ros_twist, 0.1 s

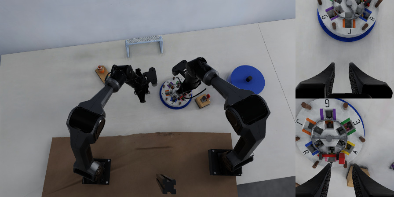R 333 -164 103, 0 1 -100, 56 -83 0, 33. L 349 33 83, 3 -39 -92, -100 -8 0, 24. Camera -11 44 991, 33 -1 -95, -7 -100 -1

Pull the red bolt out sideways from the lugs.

right_twist: {linear: {x: 0.000, y: 0.005, z: 0.001}, angular: {x: 0.00, y: 0.00, z: 0.00}}
right_gripper: {position: 0.032}
left_twist: {linear: {x: 0.000, y: 0.000, z: 0.000}, angular: {x: 0.00, y: 0.00, z: 0.00}}
left_gripper: {position: 0.024}
